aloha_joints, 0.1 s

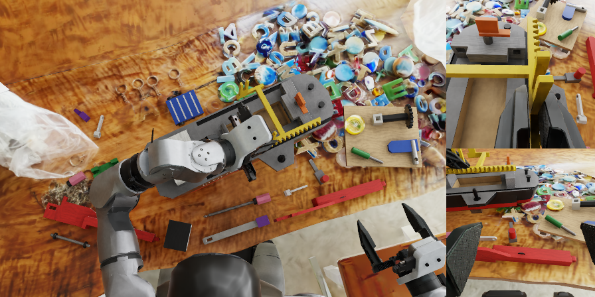R joints 12 -41 -92 -42 39 79 78, 164 -279 152, 89 37 -25, 38 -93 -3, 82. L joints -86 33 -34 -5 -97 69 21, 303 -87 135, 38 -76 -53, -89 -46 3, 6. Camera 117 -2 846, 23 1 -97, 4 -100 0
[-1.506, 0.580, -0.594, -0.080, -1.701, 1.201, 0.367, 0.07, 0.210, -0.710, -1.599, -0.740, 0.686, 1.378, 1.356, 1.00]

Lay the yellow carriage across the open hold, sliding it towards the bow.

[-1.457, 0.510, -0.570, -0.113, -1.620, 1.197, 0.388, 0.00, 0.210, -0.710, -1.599, -0.740, 0.686, 1.378, 1.356, 1.00]
